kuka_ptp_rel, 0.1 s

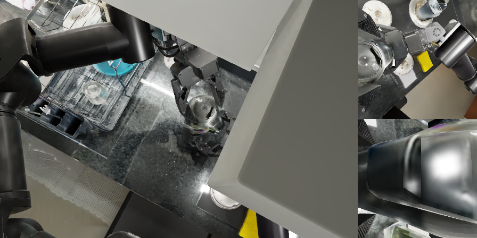R joints -20 -21 30 -102 3 30 62, 433 45 134, 10 83 -55, 99 -11 1, 103. L joints -93 43 -90 -91 42 11 -78, 425 42 318, -35 -58 -74, -86 52 0, 76. Camera 216 15 1012, 22 12 -97, 47 -88 0

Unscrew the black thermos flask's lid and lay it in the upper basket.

R: GRIP(62.6)
L: PTP_REL {A1 -0.23, A2 2.25, A3 0.29, A4 -3.83, A5 1.57, A6 4.12, A7 4.25}
L: GRIP(34.7)
